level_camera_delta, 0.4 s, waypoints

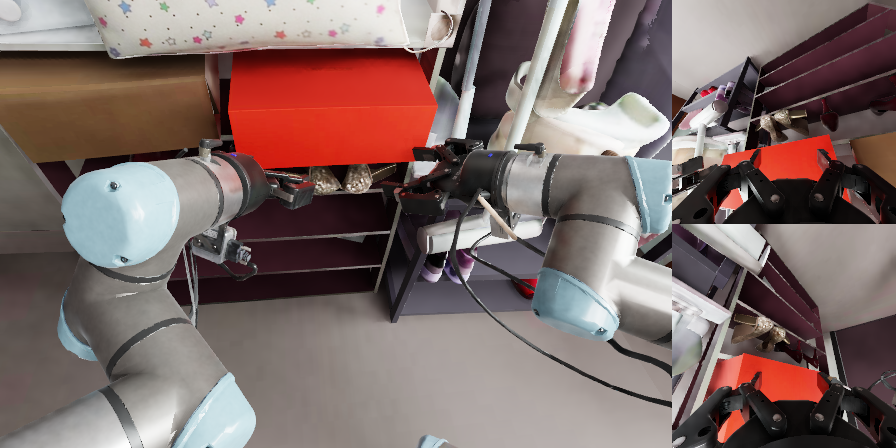R 118 418 422, -71 46 54, -59 3 -81, 87. L -66 419 410, 29 59 75, -93 -2 37, 87. Camera 1121, 4 80 60, 100 -5 0

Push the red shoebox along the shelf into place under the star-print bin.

R470499540498502503500 L521501547495495499501
